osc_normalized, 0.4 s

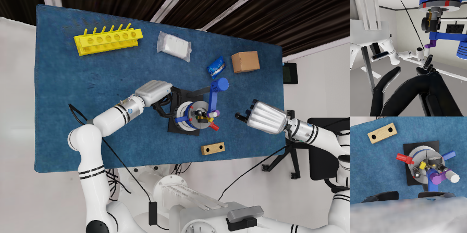R 394 -43 317, 0 0 -100, 23 97 0, 29, tips -11 97 119, -29 120 145, -26 72 85, -38 80 64, -56 81 57. L 416 180 258, -54 -84 0, 84 -54 -2, 28, tips 24 95 112, 48 124 136, 41 79 83, 54 82 67, 68 86 54. Camera 345 507 967, 6 -42 -91, -1 -91 42

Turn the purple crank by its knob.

[-0.039, -0.354, 0.077, 0.000, 0.000, 0.000, 0.29, 0.000, 0.000, 0.000, 0.000, 0.000, 0.000, 0.000, 0.000, 0.000, 0.000, 0.000, 0.000, 0.000, 0.000, 0.000, 0.000, 0.000, 0.000, 0.000, 0.000, 0.000, 0.30, 0.000, 0.000, 0.000, 0.000, 0.000, 0.000, 0.000, 0.000, 0.000, 0.000, 0.000, 0.000, 0.000, 0.000, 0.000]
